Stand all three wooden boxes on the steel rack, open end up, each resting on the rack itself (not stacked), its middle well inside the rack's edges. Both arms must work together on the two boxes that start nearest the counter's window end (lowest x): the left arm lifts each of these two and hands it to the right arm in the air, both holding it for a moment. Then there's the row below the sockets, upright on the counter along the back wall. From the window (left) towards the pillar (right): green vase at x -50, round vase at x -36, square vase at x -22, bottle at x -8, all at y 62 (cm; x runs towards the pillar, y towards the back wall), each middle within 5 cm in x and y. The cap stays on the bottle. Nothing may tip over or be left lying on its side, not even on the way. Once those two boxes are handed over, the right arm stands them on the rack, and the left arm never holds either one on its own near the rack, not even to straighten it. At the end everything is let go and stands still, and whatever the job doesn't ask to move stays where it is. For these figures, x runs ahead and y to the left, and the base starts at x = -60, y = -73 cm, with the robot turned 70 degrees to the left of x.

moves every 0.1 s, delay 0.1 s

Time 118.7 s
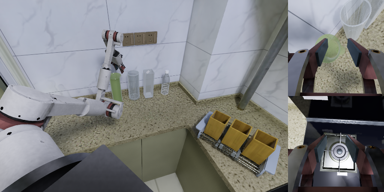C537 R698623266553583518532500405040e632627207 L460607467505584554582527450042e449612377 E541537

hold
hold
hold
hold
hold
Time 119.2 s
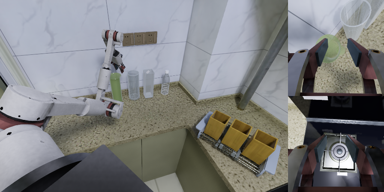C537 R698623266553583518532500405040e632627207 L460607467505584554582527450042e449611377 E541537

hold
hold
hold
hold
hold
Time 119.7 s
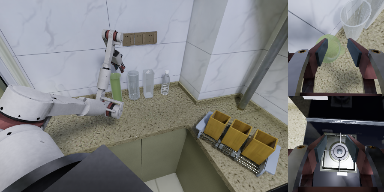C537 R698623266553583518532500405040e632627207 L460607467505584554582527450042e449611377 E541537

hold
hold
hold
hold
hold
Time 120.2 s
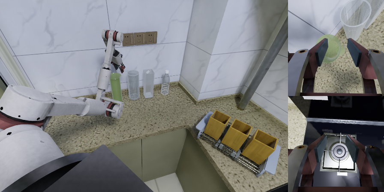C537 R698623266553583518532500405040e632627207 L460607467505584554582527450042e449611377 E541537

done
